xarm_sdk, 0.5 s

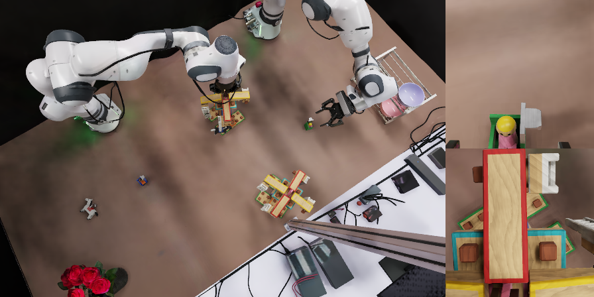R 314 31 286, 0 0 -100, 44 90 0, 6. L 612 419 84, -21 -70 -68, -96 29 0, 68. Camera 724 -233 1329, -19 12 -97, 53 85 0
right.set_servo_cartesian([313.6, 31.3, 286.2, 179.8, -0.1, 153.9])
right.set_gripper_position(59)
left.set_servo_cartesian([611.9, 419.1, 84.0, -180.0, -47.2, -106.9])
left.set_gripper_position(661)

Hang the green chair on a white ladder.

right.set_servo_cartesian([313.5, 31.0, 286.3, 179.9, -0.1, 154.0])
right.set_gripper_position(0)
left.set_servo_cartesian([619.0, 427.1, 64.9, -179.9, -44.9, -107.6])
left.set_gripper_position(663)
